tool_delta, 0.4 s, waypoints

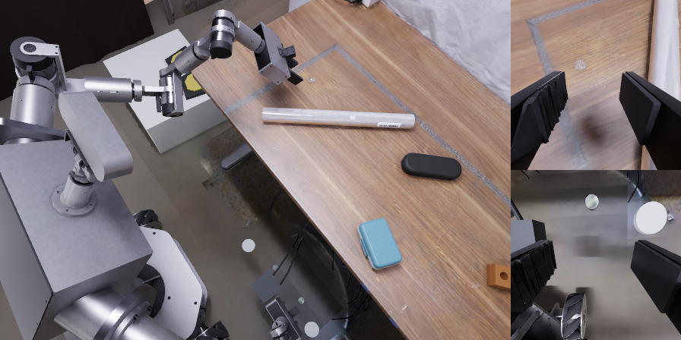R 120 1347 -20, 19 97 13, 55 0 -83, 72. L 115 795 645, 64 76 12, 19 0 -98, 50. Base. Camera 890, 0 92 38, 100 0 0

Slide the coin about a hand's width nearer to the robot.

R500500500500500500500 L517471592500500500498 B500500500
